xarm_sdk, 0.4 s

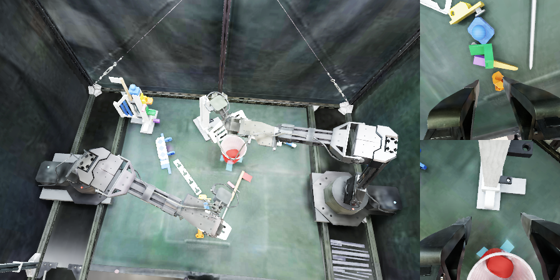R 215 8 141, 42 38 -82, 68 -73 1, 60. L -130 34 80, 15 12 -98, -40 -90 -18, 29. Camera -229 14 984, 42 2 -91, 8 -100 1
right.set_servo_cartesian([214.7, 8.0, 140.6, 179.5, -35.0, 43.0])
right.set_gripper_position(844)
left.set_servo_cartesian([-130.2, 34.2, 79.9, -169.9, -5.1, -24.7])
left.set_gripper_position(404)

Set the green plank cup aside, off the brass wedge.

right.set_servo_cartesian([214.7, 7.9, 140.4, 179.5, -34.9, 43.0])
left.set_servo_cartesian([-132.4, 35.0, 76.7, -169.2, -5.5, -25.3])
left.set_gripper_position(409)
